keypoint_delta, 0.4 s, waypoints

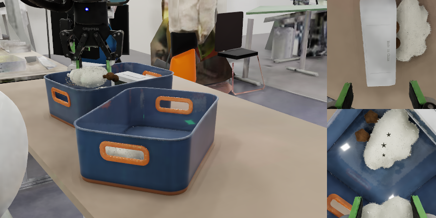R -158 217 967, 1 100 0, 100 -1 -3, 59. L -250 218 1265, 0 100 0, -37 0 -93, 70. Camera 327, 0 30 95, 100 -1 0

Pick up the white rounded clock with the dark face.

R502545500539498501459500501 L501532501498500495500500504
